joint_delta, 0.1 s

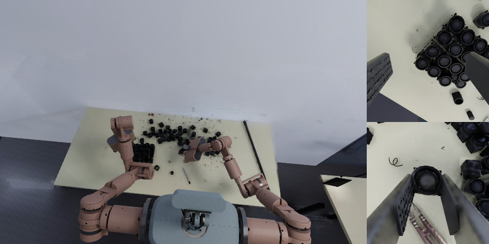R joints -57 101 63 -74 31 81 -43, 468 76 78, 16 58 -80, 96 -26 1, 28. L joints -129 -106 84 -103 26 138 -29, 435 422 143, 3 2 -100, 68 -73 1, 82. Camera -89 40 1396, 51 3 -86, 9 -100 1

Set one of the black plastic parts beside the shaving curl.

R488559479554438435541490
